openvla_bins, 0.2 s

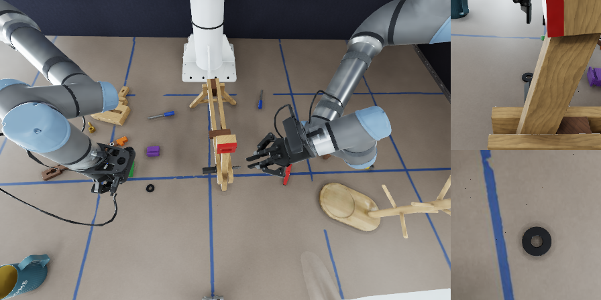R -333 85 593, -5 41 91, -11 90 -41, 30. L 79 37 563, -82 32 47, -12 -90 41, 20. Camera 703, 5 -41 -91

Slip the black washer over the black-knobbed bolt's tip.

156 147 158 128 128 130 89 128 128 128 128 128 128 58
